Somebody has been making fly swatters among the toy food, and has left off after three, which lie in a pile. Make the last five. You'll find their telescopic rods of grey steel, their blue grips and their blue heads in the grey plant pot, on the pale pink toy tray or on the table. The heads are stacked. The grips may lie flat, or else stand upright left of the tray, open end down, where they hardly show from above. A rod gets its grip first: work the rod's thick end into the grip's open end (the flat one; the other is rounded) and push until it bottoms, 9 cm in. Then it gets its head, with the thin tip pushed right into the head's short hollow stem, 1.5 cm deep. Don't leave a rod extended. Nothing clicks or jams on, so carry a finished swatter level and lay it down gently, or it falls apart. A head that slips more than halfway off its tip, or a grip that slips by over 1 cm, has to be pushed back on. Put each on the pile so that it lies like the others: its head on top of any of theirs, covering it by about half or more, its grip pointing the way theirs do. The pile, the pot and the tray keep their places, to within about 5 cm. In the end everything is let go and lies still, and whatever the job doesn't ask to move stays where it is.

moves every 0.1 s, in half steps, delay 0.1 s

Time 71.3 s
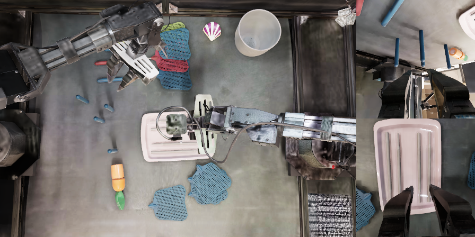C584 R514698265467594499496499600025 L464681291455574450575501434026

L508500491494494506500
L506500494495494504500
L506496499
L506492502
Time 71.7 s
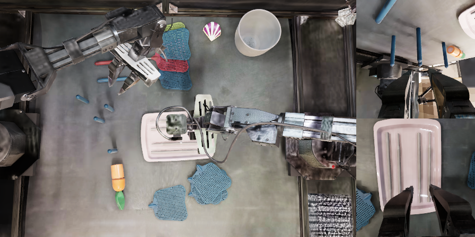C584 R514698265467594499496499600025 L464682289454570446577501436026

L505490503
L505490503
L505492503
L503494502
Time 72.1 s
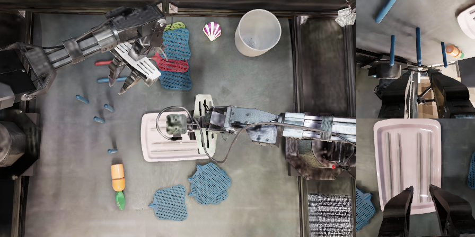C584 R514698265467594499496499600025 L464681289454571446577501436026

L500496500
hold
hold
R500510500498500499492 L494506494
R498518499499500502492 L489514488
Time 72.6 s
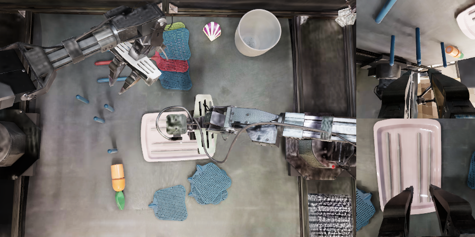C584 R514698265467594499496500600023 L465682289455571446577501437026

R500538500499500502495 L479528477
R502554501 L472536470
R503554502 L471536464
R503548502 L472534465
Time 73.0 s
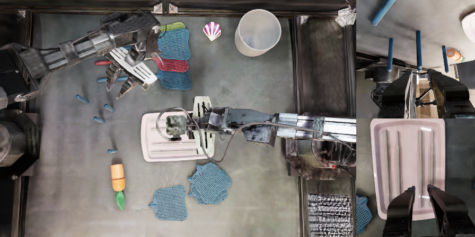C584 R513705265466594498495500600019 L461688286456571445579501438026

R503538502 L476530468
R503530502 L479524470
R503526502 L481522471
R503524502 L481522474
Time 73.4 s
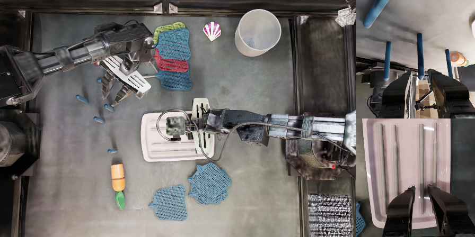C584 R513710265466594498496500600019 L457693282456571445579501438026

R503518502 L485518476
R503514502 L489514481
R505510503 L492506483
R506510502 L494502487
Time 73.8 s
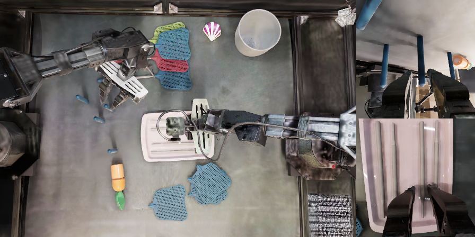C584 R513712265465594498495500600019 L455696280456571445579501438026

R506510502 L497500491
R508510503 L497498491
R508510503 L497498491
R508510503 L497498491
R508510503499500497482 L497498493500504500474
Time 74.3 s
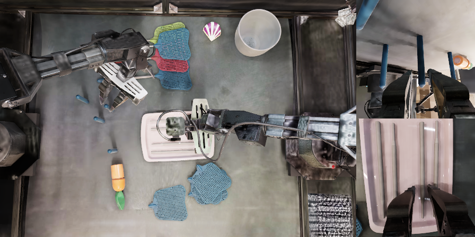C584 R513712265465594498495500600019 L455696279456571445578501437026

R508510503499500497482 L498500496500502500474
R508510503499500497494 L498500499500502500487
R507508504499500497494 L497500501500500500489
R506508506499500497494 L500500500500500500489
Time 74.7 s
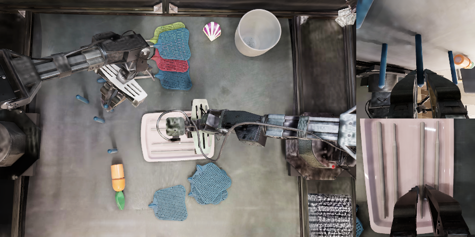C584 R513712265465594498495501600007 L455696278455571446577501437012

R507508504 L500500500500500500489
R508500505 L502488501
R507492504 L502478501504500498490
R507466504501494496494 L504462501512500489490
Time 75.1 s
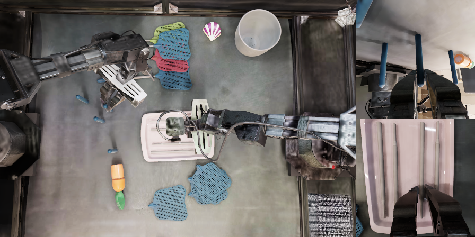C584 R513712265465594498495501600007 L455695278455571446577501436011

R506442506499488497494 L507452500522500481490
R495416511502474501494 L508454495530500476490
R488402518502466504495 L509458494534500474490
R485402526499462504495 L510462488535500472490
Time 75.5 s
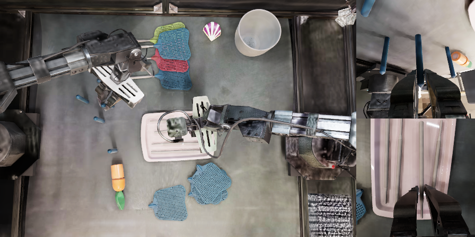C584 R515703266471595493480501598007 L456686278466584459577500436011

R487402527499458504495 L511466483535498472490
R487404532498458503495 L512472474533498471490
R485406533499460502495 L511478472533500471490
R483406534501460503495 L512486467535500472490
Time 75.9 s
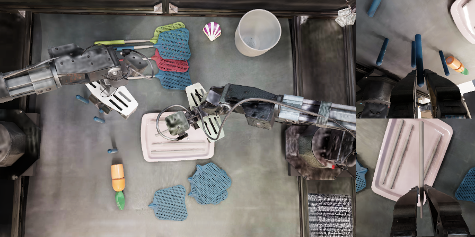C584 R514690271475596485454502589007 L458680274482596477577500436011

R478408534501458503495 L513490465535500472490
R469422523501458503495 L512498463535500472490
R462438511500458500495 L514500464536500471490
R462458497500466500495 L515504462536500471490
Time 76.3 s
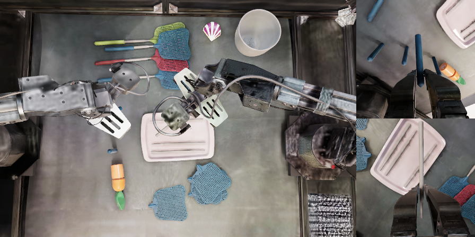C584 R510678275480596480432501573007 L459677267500600499578499437011

R467474488500474500495 L515508462535502472490
R477484488501486503495 L515512462535502472490
R484486487499492504495 L516512465536502473490
R490486489 L517512463536502473490
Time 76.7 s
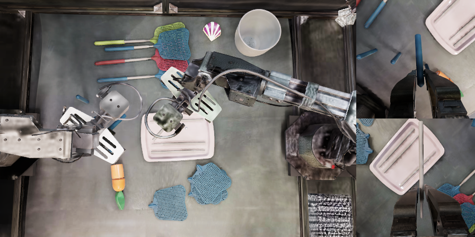C584 R507677275483596478425502566007 L461677259517597519578498438011

R491486492 L515514462536504473490
R491486492 L516514465537504472490
R491486492 L517516463539504473490
R493486493 L517516463539504473490
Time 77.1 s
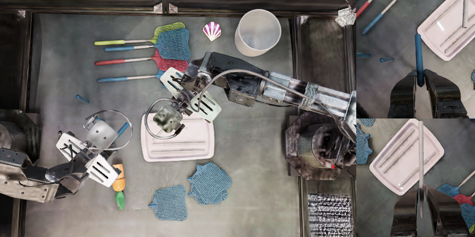C584 R507676275483596478425502566007 L463678251534586538578496438011

R496490495 L517520463540504476490
R498494496 L516524465541504477490
R500494500 L517524466541504477490
R500496500 L517524466541504477490
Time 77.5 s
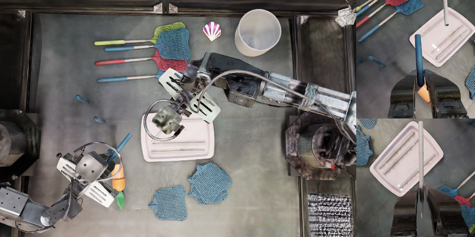C584 R506676274482596477424501565007 L465680244548569554578495438011

L518522464542504475490
L520524465542502475490
R498496499 L522522466542502475490
L520516477530502484490
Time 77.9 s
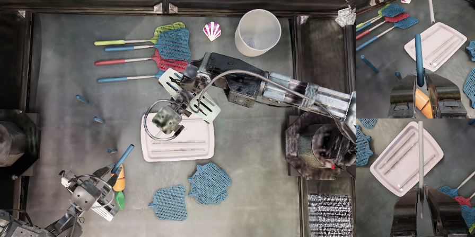C584 R506676274482596477424501565007 L467683238557547568577497437011

L524512485527502484490
L528512490526502481490
L524512492521502485490
L520508499515502491490
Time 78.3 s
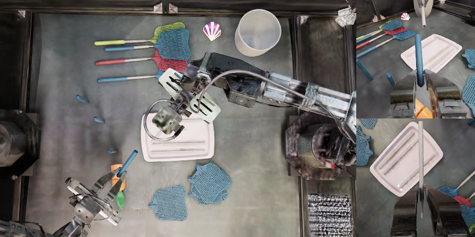C584 R506675274482596478424501565007 L471684236561532572577498436011

L520504506510500495490
L521504509508500495490
L519504515507500497490
L520504518506498499490
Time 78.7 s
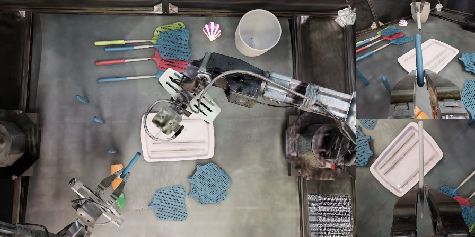C584 R506675274482596478424501565007 L473683236563528573576498435011

L519506519
L515506514
L511508509
L508508505
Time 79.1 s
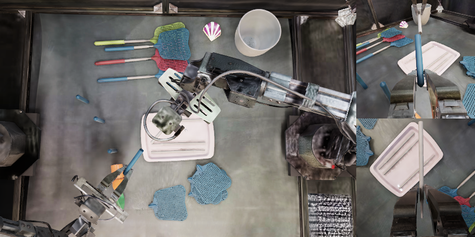C584 R506675274482596478424501565007 L474683238562527573577498436011

L507508504
L508508503
L507508504
L506506506
L504504505
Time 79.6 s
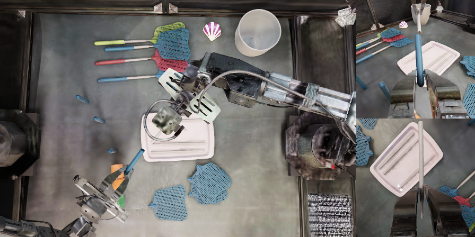C584 R506675274482596478424501565007 L475684238562527574577499436011

hold
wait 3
L503504502
L508508505
L516514513
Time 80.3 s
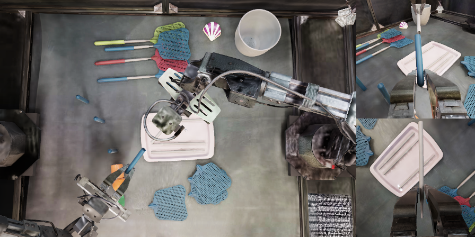C584 R506675274482596478424501565007 L476685239562526574577500436011

L521518516
L516512513
L514508511
L514504511
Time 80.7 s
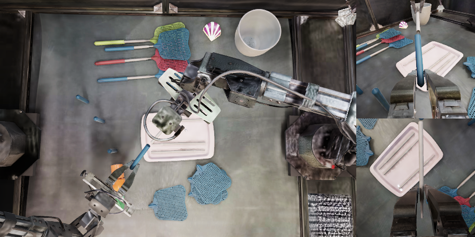C584 R506675274482596478424501565007 L478687241562526574577500436011

L511502509
L506500506
hold
hold
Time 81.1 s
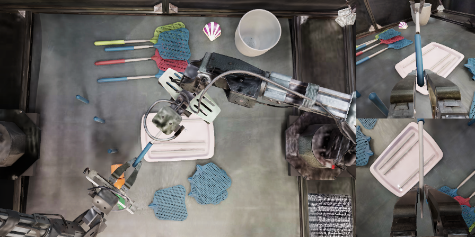C584 R506675274482596478424501565007 L480687242562526574577500436011

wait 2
L501498498
L500496500
L502494501
L502490501
L500488500
L500486500
L501484503
L501484503
L501486503
L502488501
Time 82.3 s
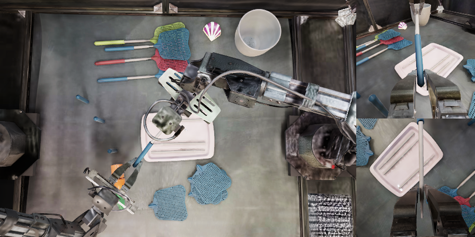C584 R506675274482596478424501565007 L480686242562526574577500436011

L502488504
L502488504
L503488502
L502488504
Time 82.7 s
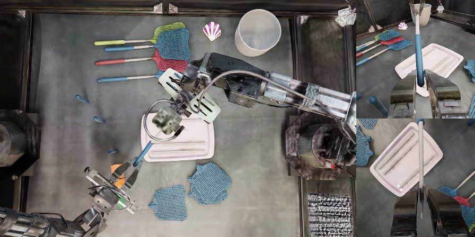C584 R506675274482596478424501565007 L480685243562527574577500436011

L502488501
L502488501
L502490501
L502490501
L502490501
L502494501
L502496501
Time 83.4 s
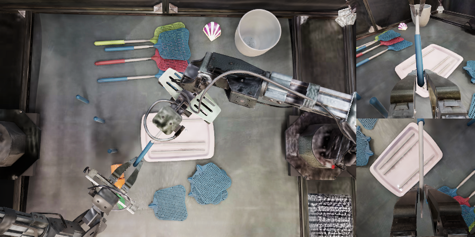C584 R506675274482596478424501565007 L480684243562527574577499436011

hold
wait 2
L499496502498502503490
L497494501494502506490
L496492499488502511490
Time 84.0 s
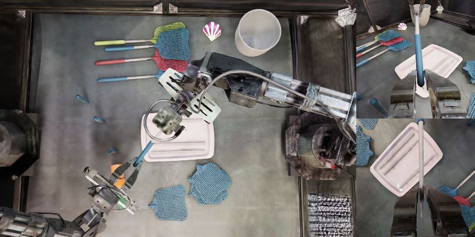C584 R506675274482596478424501565007 L480683243562529573576499435011

L493492500486504515490
L493490500482504517490
L494490501481504519490
L494492501481502519490
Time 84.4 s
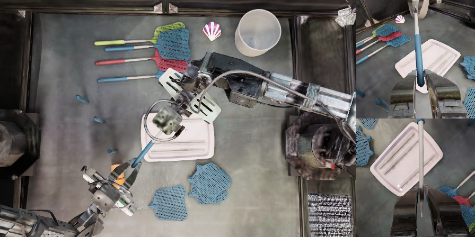C584 R506675274482596478424501565007 L480681242561542568574500433011

L496492499479500517490
L498492499477498516490
L498492499479498515490
L501494498479498515490
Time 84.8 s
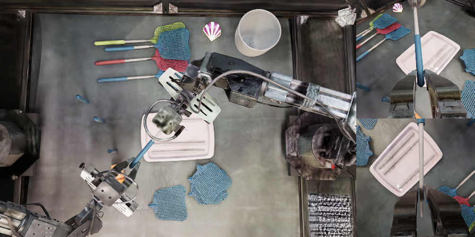C584 R506675274481596478424500565007 L479678243556555562574500433011

L503496499481498514490
L503496499481498514490
L501498498481500514490
R497502493 L502500497483500511490
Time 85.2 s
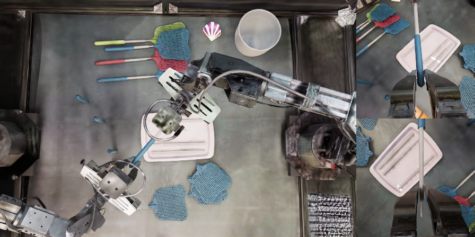C584 R506675274481596478424501565007 L479676243551565556574500433011

R492502487502500501494 L501502498486498507490
R485500479509498508494 L501504496492498505490
R480498473514498516494 L501506496
R482500469519498522494 L502504494
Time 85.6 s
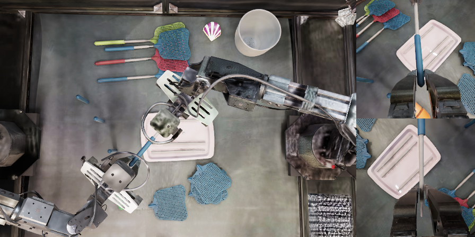C584 R503676272478596481424495565007 L479676244548570553575499433011

R485496471523498527494 L502504494
R487496472526498529494 L502506494
R489494474526498529494 L502504494
R487496472526498529494 L501506496
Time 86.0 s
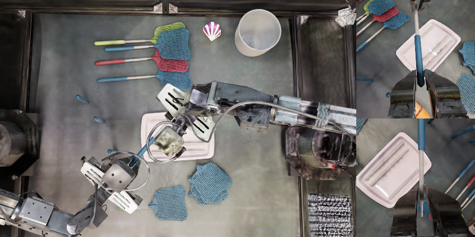C584 R500676268462592495427473563007 L480675244548570553575499433011

R486496474525498531494 L499506497
R487496472527498532494 L499504497
R487498475527498532494 L499504497
R486496474526496529494 L499506497
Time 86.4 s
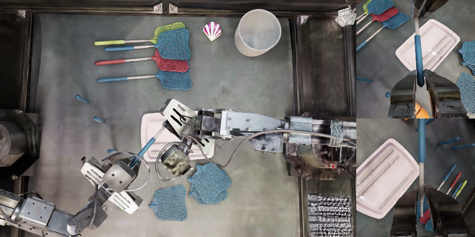C584 R497676264446584509434451558007 L480676243548570553574499433011

R486496474525494528494 L498504499
R486496474519494519494
R486494477513494513495
R490496482507494507495
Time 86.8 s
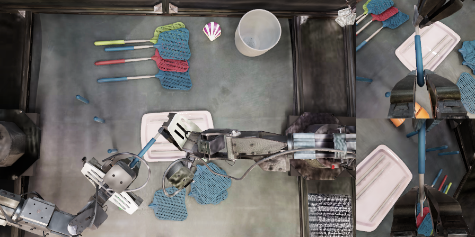C584 R494676260436575517441438551007 L480676243548570553574499433011

R494500484503496502495
R495502485
R496500488
R496500488 L500500500500500500514
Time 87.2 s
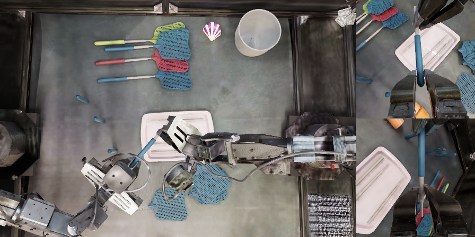C584 R493675260435574517441437551007 L480676243548570553574499433011

R496500488 L500500500500500500509
R496500488 L500500500500500500506
R498498496
R498498496
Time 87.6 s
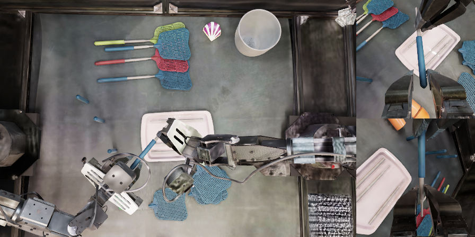C584 R493676259435574517440437550007 L480676243548570553574499433020

hold
R498500496 L506500506497500501500
R498498496 L510500514496500502500
L522500529494500506500
